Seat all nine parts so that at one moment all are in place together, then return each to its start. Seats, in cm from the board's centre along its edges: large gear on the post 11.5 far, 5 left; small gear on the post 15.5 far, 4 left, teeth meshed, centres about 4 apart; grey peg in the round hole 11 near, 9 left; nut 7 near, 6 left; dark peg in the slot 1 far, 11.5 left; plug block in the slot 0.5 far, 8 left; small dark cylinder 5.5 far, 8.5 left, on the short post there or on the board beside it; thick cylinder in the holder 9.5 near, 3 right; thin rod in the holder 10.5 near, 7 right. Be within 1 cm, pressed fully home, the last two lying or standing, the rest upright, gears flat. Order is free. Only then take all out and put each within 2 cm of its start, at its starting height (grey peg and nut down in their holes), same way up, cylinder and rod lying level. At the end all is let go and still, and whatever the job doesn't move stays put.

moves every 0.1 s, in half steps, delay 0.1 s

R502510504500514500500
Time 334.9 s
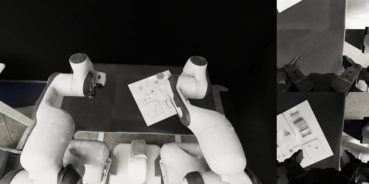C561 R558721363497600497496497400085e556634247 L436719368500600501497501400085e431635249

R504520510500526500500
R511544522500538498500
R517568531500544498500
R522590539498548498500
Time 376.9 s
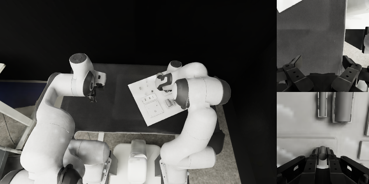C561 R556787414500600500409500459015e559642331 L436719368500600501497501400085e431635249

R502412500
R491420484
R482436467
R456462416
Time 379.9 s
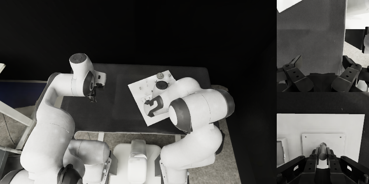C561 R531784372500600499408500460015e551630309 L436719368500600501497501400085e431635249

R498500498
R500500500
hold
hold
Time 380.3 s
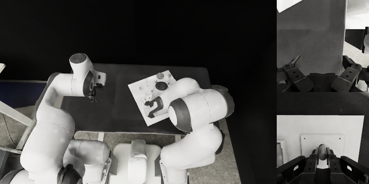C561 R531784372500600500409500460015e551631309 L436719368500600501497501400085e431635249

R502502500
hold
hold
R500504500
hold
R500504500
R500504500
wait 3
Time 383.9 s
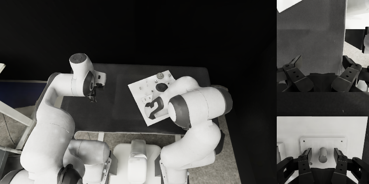C561 R531788372500600499408500460048e551632312 L436719368500600501497501400085e431635249

R496492504
R498494504
R500494500
R502496498
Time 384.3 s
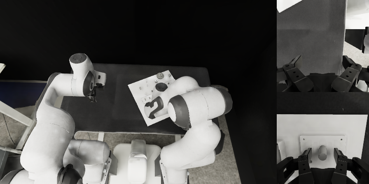C561 R531787373500600500409500460048e550632312 L436719368500600501497501400085e431635249

R502496496
R502478496
R502458496
R500424498
R498394498
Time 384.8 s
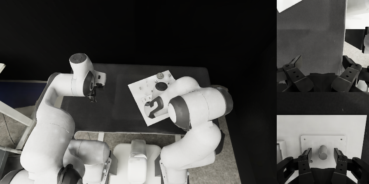C561 R531785373501600499408500461048e551630308 L436719368500600501497501400085e431635249

R507400512502496502494
R515418525504494502494
R537450562504494502494
R556480598
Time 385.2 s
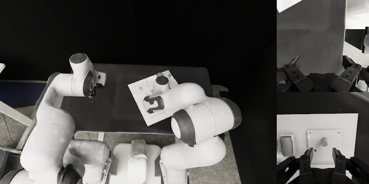C561 R532771376501600501408502461043e552628299 L436719368500600501497501400085e431635249

R576502633
R587514656496496502500
R590524670494496500500
R588532674494494500500
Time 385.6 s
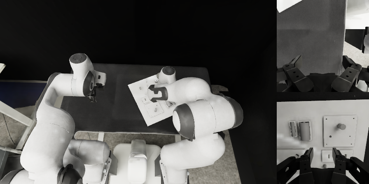C561 R543767395500600503407501462042e554630305 L436719368500600501497501400085e431635249

R584532676494494500500
R582532674494492500500
R573530657496492500500
R566528639496492500500
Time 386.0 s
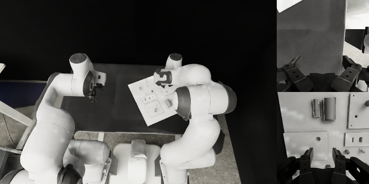C561 R556768421500600501407501463042e557637323 L436719368500600501497501400085e431635249

R546544596496492500500
R529560561498492500500
R515580529498492500500
R509592514498492500500
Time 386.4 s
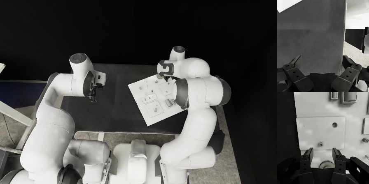C561 R560773430500600500407500463042e559644333 L436719368500600501497501400085e431635249

R506584510500492500500
R506570510502492500500
R507548512502494500500
R509530512502494500500
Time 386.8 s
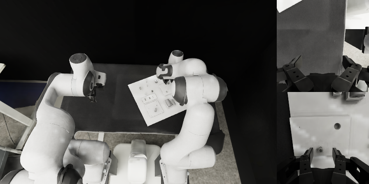C561 R560783430500600499407500462042e559648338 L436719368500600501497501400085e431635249

R509520512502494500500
R509516512502494500500
R508516510502494500500
R508518510502494500500
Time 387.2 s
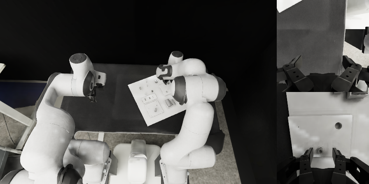C561 R560784430500600499407500462042e559649339 L436719368500600501497501400085e431635249

R508520508502494500500
R508520508502494500500
R506520508502494500500
R506520508502494500500
R504516506
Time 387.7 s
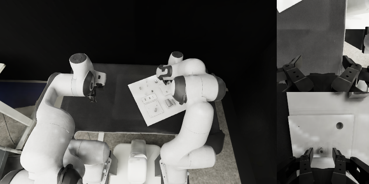C561 R560786431500600499408500461042e559650340 L436719368500600501497501400085e431635249

R504510504
R502502502
R502498502
R502496500
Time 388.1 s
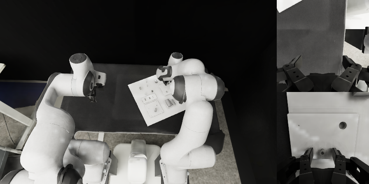C561 R560788431500600500408500460042e559651341 L436719368500600501497501400085e431635249

hold
hold
hold
hold
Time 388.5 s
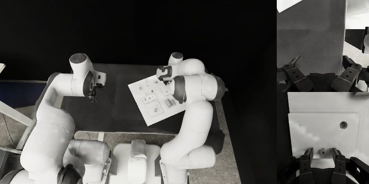C561 R561788431501600500408500460042e559651341 L436719368500600501497501400085e431635249

hold
R498498498
R496498498
R496498498
R498498498
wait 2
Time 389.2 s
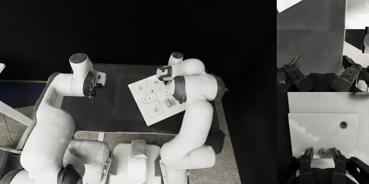C561 R561787432500600500409500460042e559651341 L436719368500600501497501400085e431635249

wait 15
R500500498500500500460
R500498498500500500460
R500498498500500500460
R500498500500500500475
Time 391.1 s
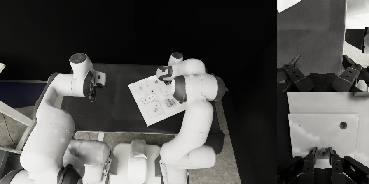C561 R561787431500600500409500460012e560650341 L436719368500600501497501400085e431635249

R500500500500500500489
R500500500500500500488
R500502500500500500488
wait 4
R500482502
R500462504
R500442502
R500428502
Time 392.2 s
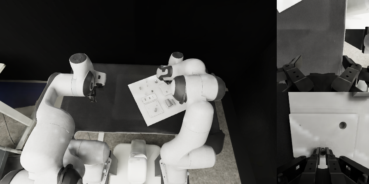C561 R561785431500600500409500460012e559649339 L436719368500600501497501400085e431635249

R491442488
R485462471
R463484430
R443498396
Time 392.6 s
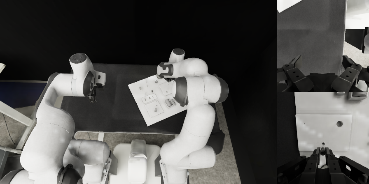C561 R560777430500600501409501459012e559644334 L436719368500600501497501400085e431635249

R426502369
R415496354
R413490346
R415486346502506500490
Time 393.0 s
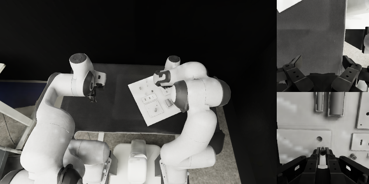C561 R549779411500600499410500457012e556639326 L436719368500600501497501400085e431635249

R421492351502506500490
R428498359504508500490
R443506392504508500490
R458512422502508500490
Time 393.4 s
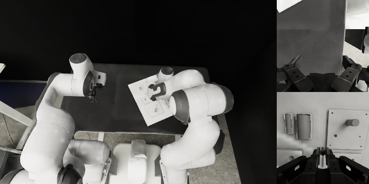C561 R537780389500600499410500457012e553633315 L436719368500600501497501400085e431635249

R476510459502508500490
R487510489502508500490
R494508506502508500490
R495506512502506500490
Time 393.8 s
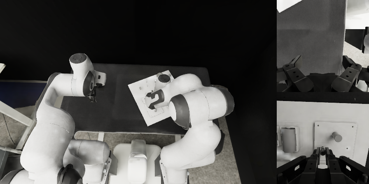C561 R535782383500600499410500457012e551632312 L436719368500600501497501400085e431635249

R495508512502506500490
R495510512502506500490
R494512510502506500490
R494514510502506500490
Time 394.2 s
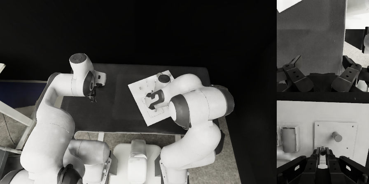C561 R535782383500600500410500457012e551632312 L436719368500600501497501400085e431635249

R494514510500506500490
R495516512500506500490
R495516512500506500490
R495514514500506500490
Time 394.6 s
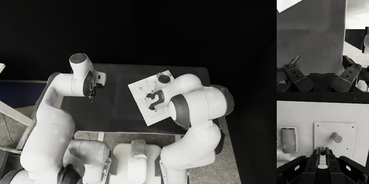C561 R535783383500600500410500457012e551632312 L436719368500600501497501400085e431635249

R495514514500506500490
R495514514502506500490
R495514516502506500490
R497514514500506500490
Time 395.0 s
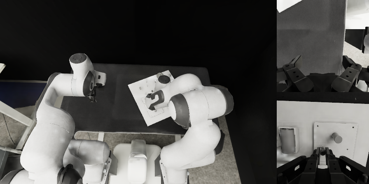C561 R535783383500600500410500457012e551632313 L436719368500600501497501400085e431635249

R497512512500506500490
R497510512
R497508514
R497508514
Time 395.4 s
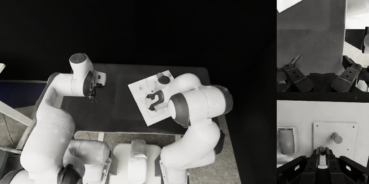C561 R535784383500600500409500458012e551632314 L436719368500600501497501400085e431635249

R497508514
R497506512
R496506510
R498504506
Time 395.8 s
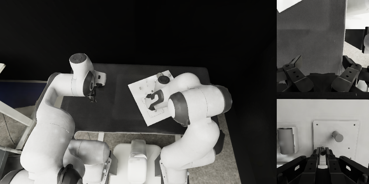C561 R534785384500600500409500459012e551633315 L436719368500600501497501400085e431635249

hold
hold
R502502498
hold
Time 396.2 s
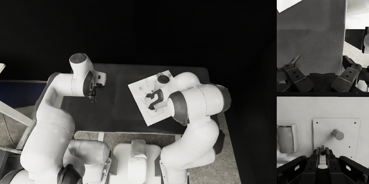C561 R534785384500600500409500459012e551633316 L436719368500600501497501400085e431635249

hold
R500502498
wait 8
R500490498
R500476500
R502474498
R502470494
R502472494
R502474494
R502478494
R502478494
R502480494
R502482494
R502482494
R502484494
R502484494
R502486494
R502486494
R502488494
R502488494
R502490494
R502490494
R502490494
R502492494
R502492494
R502492494
R502492494
R502492496
R502492496
R502492496
R502492496
R502494498
R502496498
hold
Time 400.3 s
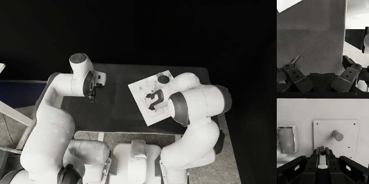C561 R535784384500600500409500459012e551633315 L436719368500600501497501400085e431635249

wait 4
R500502502
R500504504
R500504504
R498506504
R500506504
R500508504
R500508504
R500510504
R500510504
R500510504
R500512504
R500512504
R500512504
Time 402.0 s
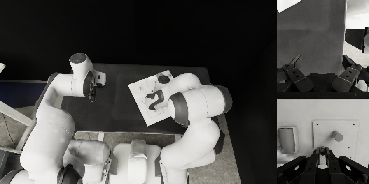C561 R535785383500600500408500460012e551633315 L436719368500600501497501400085e431635249

R498510504
R498508508
R498506508
R498504508
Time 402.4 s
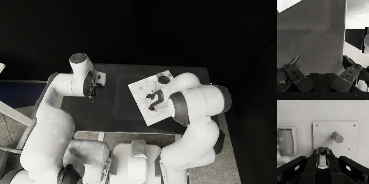C561 R535785383500600500408500460012e551633316 L436719368500600501497501400085e431635249

R498504506
R498504506
R498504504
hold
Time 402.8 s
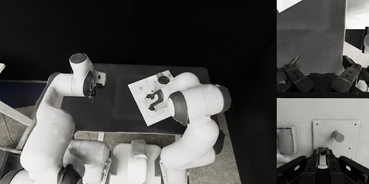C561 R535786384500600500409500460012e551634316 L436719368500600501497501400085e431635249

hold
R500494500
R500492500
R500492500
R500492500
R500492500
R500492500
R500492500
R500492500
R500492500
R500500500
R500508500
R500510500
R500512500
R500512500
R500512500
R500512500
R500512500
R500512500
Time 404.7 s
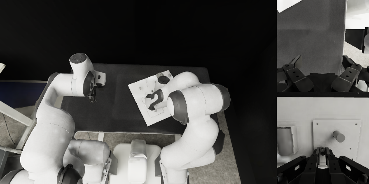C561 R535787384500600500409500459012e551634317 L436719368500600501497501400085e431635249

R500512500
R498512500
R498510500
R498508500
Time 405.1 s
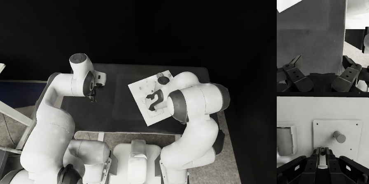C561 R535787384500600500409500459012e551634318 L436719368500600501497501400085e431635249

R498508500
R500504500
R500502500
R500502500500502500530
R500502500500502500530
R500502500500502500530
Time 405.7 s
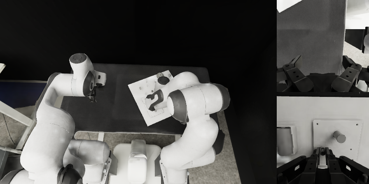C561 R535787385500600502409500459029e551634318 L436719368500600501497501400085e431635249

R500502496498502500520
R500504492496502500506
R500504492
R500502492
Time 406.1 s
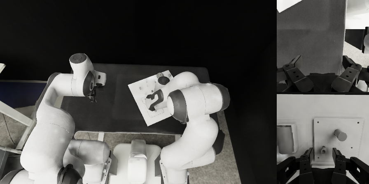C561 R535787385500600502409500459042e551634318 L436719368500600501497501400085e431635249

R500502492
R500500494
R500498496
hold
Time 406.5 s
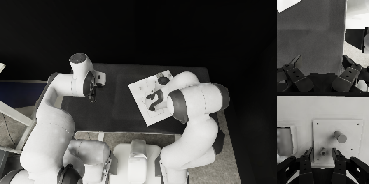C561 R535788384500600501409500459042e551634318 L436719368500600501497501400085e431635249

hold
R498478500
R498462502
R498444502
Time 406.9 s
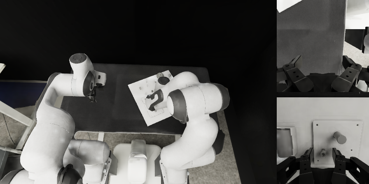C561 R535788384500600500408500460042e551634317 L436719368500600501497501400085e431635249

R498430502
R505440518502496500500
R513456531502494500500
R535474572502492500500
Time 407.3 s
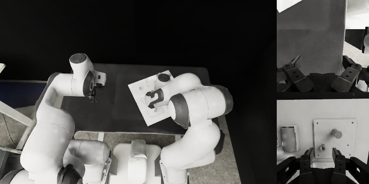C561 R535780385500600500408500461042e552632313 L436719368500600501497501400085e431635249

R553488612502490500500
R573498649500490500500
R582508672498490500500
R582518684498490500500
